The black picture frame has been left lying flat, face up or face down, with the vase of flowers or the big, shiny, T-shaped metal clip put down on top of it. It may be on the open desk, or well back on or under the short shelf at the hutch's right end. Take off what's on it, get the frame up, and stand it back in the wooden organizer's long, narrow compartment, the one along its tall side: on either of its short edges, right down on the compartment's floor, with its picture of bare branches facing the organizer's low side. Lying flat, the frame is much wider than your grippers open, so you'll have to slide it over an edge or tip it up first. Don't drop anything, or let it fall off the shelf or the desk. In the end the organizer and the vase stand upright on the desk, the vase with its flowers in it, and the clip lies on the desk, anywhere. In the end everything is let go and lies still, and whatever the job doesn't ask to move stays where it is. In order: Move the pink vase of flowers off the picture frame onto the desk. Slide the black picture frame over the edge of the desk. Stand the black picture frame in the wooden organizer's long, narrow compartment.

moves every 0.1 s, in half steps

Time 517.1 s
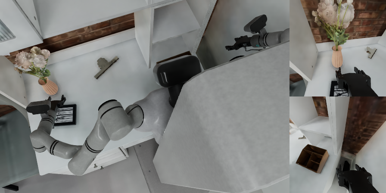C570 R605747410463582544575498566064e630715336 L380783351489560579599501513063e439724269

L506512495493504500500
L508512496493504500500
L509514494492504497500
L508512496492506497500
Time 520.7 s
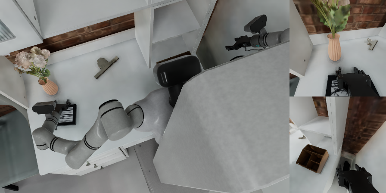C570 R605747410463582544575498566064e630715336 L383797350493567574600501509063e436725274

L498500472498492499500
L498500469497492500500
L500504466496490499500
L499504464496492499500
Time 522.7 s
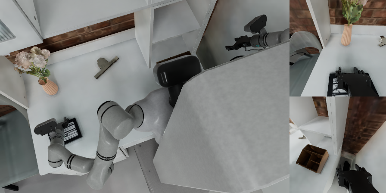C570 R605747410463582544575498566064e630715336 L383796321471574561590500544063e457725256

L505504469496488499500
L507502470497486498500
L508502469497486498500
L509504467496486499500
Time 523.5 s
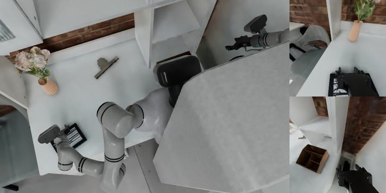C570 R605747410463582544575498566064e630715336 L385796309460577551578499563063e469725254

L511502468497484498500
L512502469496484499500
L510502473498486499500
L510502475498486499500e521488488
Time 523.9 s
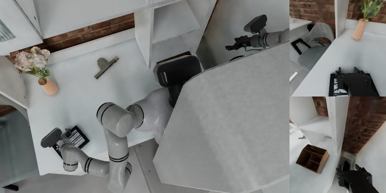C570 R605747410463582544575498566064e630715336 L388797304456578545570499571063e475725254

L513500472497482498500e523486485
L514500468496484499500
L511500468496484499500
L511502478498488499500
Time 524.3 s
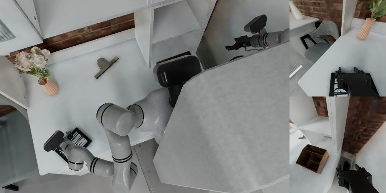C570 R605747410463582544575498566064e630715336 L390797299452579538562500579063e480723253

L514502478498488499500e517488490
L516502475498484496500e521484488
L517500470497484498500
L517500473497482498500
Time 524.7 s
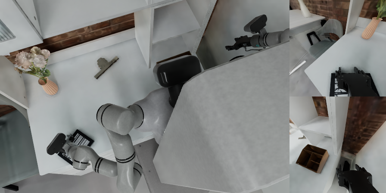C570 R605747410463582544575498566064e630715336 L392796295449580533554500584063e484722253

L516502482497486498500e518488493
L516502482498488499500e512482487
L516500475496488499500
L520500473497484498500
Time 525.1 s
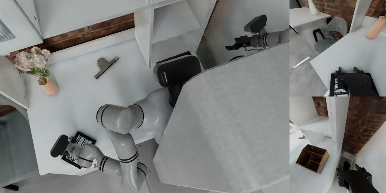C570 R605747410463582544575498566064e630715336 L396797290447581525543500590063e489720252

L524502478500484497500e526492502
L521502478500484497500e519486494
L508480486497494498500
L495458496
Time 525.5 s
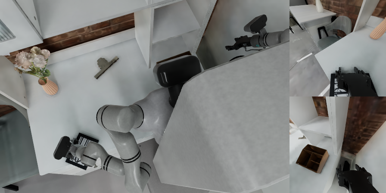C570 R605747410463582544575498566064e630715336 L399794288447582521535499594063e492717251

L507444463489514505500
L526440427482528507500e517388426
L535438402478528506500e519354423
L533434400477530508500
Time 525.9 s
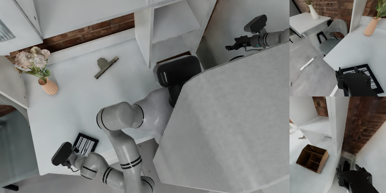C570 R605747410463582544575498566064e630715336 L404782275447582522552512584063e494699240

L521462441486516505500
L507488473
hold
hold
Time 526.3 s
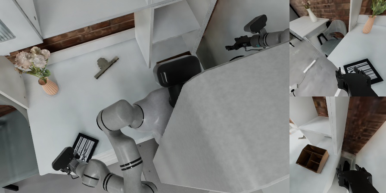C570 R605747410463582544575498566064e630715336 L405779270446582520555516582063e496689237

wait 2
L498502499e498500499
L493504492499500502500e498502499
L486508485498500506500e497506500
L480512480497500510500e499508502
L476516472496498512500e499512502
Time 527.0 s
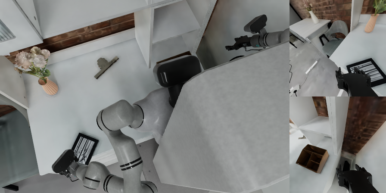C570 R605747410463582544575498566064e630715336 L402781266442580518554520582063e495690238

L473518466492500514500e496514502
L475522460491500516500e498516503
L476524455488502516500e496520505
L479528450484502518500e496522505
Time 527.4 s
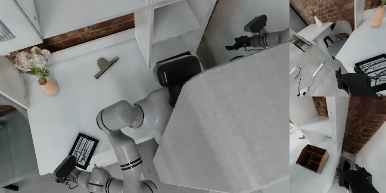C570 R605747410463582544575498566064e630715336 L398786256434574512551533579063e495694238

L484528451483504520500e496522505
L491530454479508519500e495522506
L497528453479508519500e495524506
L505530459479508519500e492522507
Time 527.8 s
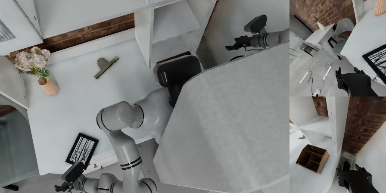C570 R605747410463582544575498566064e630715336 L397792246424565505550552569063e494698240

L510526465474516518500e494524508
L516522475474518518500e496526509
L523520485470522518500e496524509
L528516496471524516500e497524510
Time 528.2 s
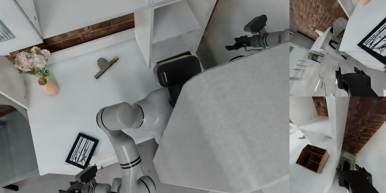C570 R605747410463582544575498566064e630715336 L401796240418557503550569552063e493703241

L532512506472526514500e496524512
L536508519472528514500e496524512
L537504527475530517500e495524511
L540500534478532516500e493524512
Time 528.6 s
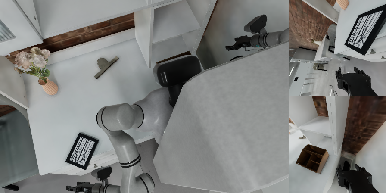C570 R605747410463582544575498566064e630715336 L410798243413548511549584522063e493708244

L541498542478534513500e496522512
L542494548481532513500e497518510
L542492548485530514500e496518512
L540490547488530513500e496518512
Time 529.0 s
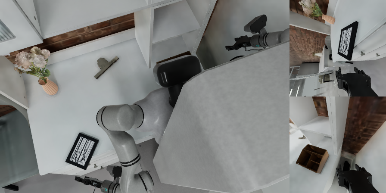C570 R605747410463582544575498566064e630715336 L419797252413542525544590499063e492712246

L537488547489528512500e497514510
L535488543491524509500e498510506
L531490535494520508500e498508506
L524490528494516508500e498510506
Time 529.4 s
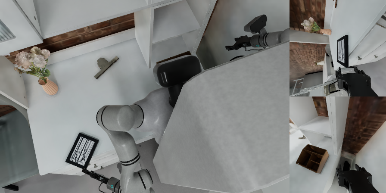C570 R605747410463582544575498566064e630715336 L426795260415539536536592487063e492714248

L517492525496512505500e499506504
L509496514499508502500e499502502
L505498504e499502502
hold
